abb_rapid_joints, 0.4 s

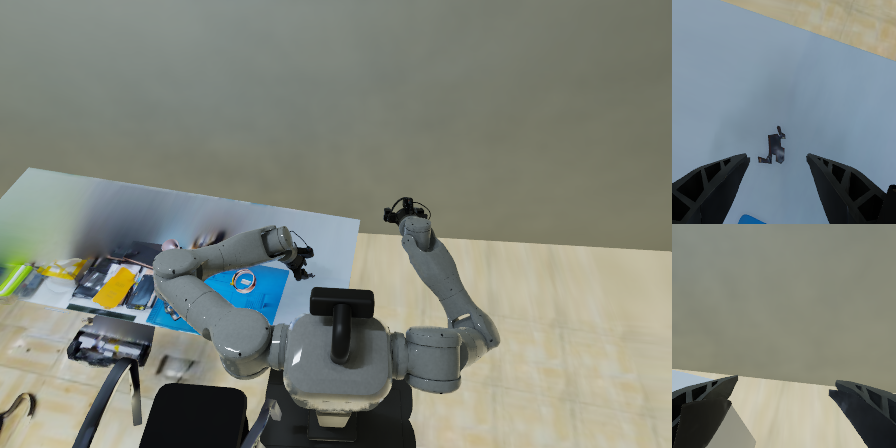R joints -64 -51 62 -106 71 46 -41, 578 -199 227, 82 8 -57, 9 -100 0, 79. L joints 12 -35 17 -101 -44 38 -30, 390 137 66, 9 -34 -94, -97 -24 -1, 47. Camera -191 7 1265, 55 2 -83, 6 -100 2
T_ROB_R: MoveAbsJ [-63.7,-51.0,62.3,-106.2,70.9,46.4,-41.1], vmax, fine, tool0;
T_ROB_R: g_MoveTo 78.7;
T_ROB_L: MoveAbsJ [11.7,-35.0,17.1,-101.1,-44.4,38.2,-29.7], vmax, fine, tool0;
T_ROB_L: g_MoveTo 47.2;

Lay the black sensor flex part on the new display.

T_ROB_R: g_MoveTo 78.8;
T_ROB_L: MoveAbsJ [13.8,-37.3,17.6,-97.9,-44.6,37.1,-28.4], vmax, fine, tool0;
T_ROB_L: g_MoveTo 45.8;
